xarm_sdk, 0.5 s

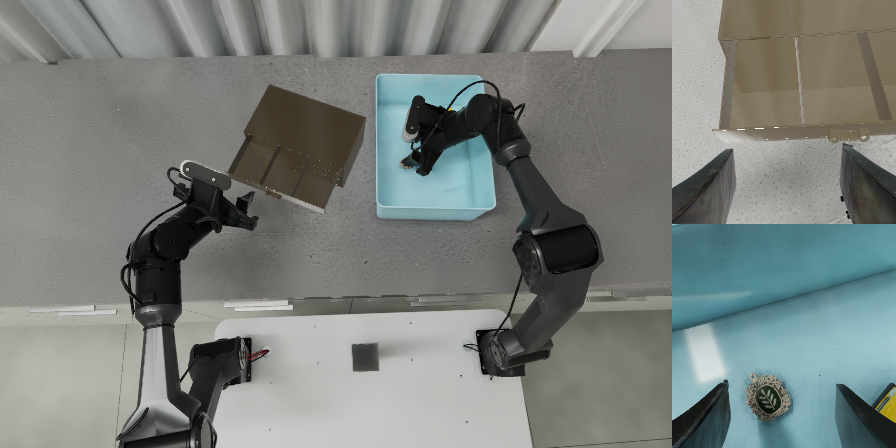R 419 -118 64, 17 43 -89, 94 -34 2, 57. L 291 247 150, 67 -29 -68, -43 -90 -4, 56. Camera 4 56 824, 31 0 -95, -3 -100 -1
right.set_servo_cartesian([419.1, -118.2, 64.2, 178.7, -27.3, 70.7])
right.set_gripper_position(489)
left.set_servo_cartesian([290.8, 246.6, 150.4, -176.3, -47.0, -28.0])
left.set_gripper_position(474)

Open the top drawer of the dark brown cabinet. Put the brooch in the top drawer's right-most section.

right.set_servo_cartesian([413.9, -117.1, 60.1, 181.5, -27.7, 69.7])
right.set_gripper_position(498)
left.set_servo_cartesian([293.0, 244.3, 142.1, -180.2, -46.1, -24.7])
left.set_gripper_position(482)
